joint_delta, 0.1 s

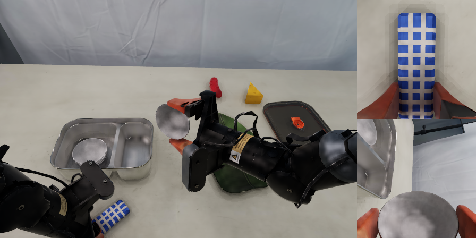R joints 35 104 -30 -19 -58 -70, 318 -6 151, 63 75 -20, 28 3 96, 77. L joints -42 86 -22 -10 17 15, 165 150 13, 17 -18 -97, -72 -70 0, 33. Camera -7 -6 485, 71 -1 -70, 1 -100 2

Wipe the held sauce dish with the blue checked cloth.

R500500500500500500488 L501455483527561473487
